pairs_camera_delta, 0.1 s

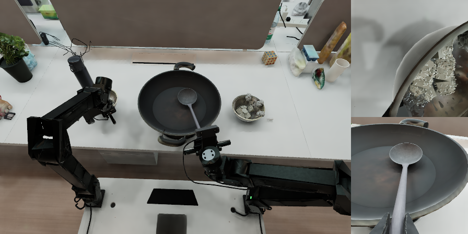R 96 59 780, -19 -64 75, 98 -19 8, 15. L -311 -32 964, -14 18 97, -49 -87 9, 3. Camera 855, -2 -56 -83

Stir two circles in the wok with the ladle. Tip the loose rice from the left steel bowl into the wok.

R: position x=+3 y=-2 z=+0 rotation rx=+0.5 ry=+0.9 rz=+1.0 grip=-15 | L: position x=-2 y=-3 z=-3 rotation rx=+0.9 ry=-0.5 rz=+0.2 grip=-3
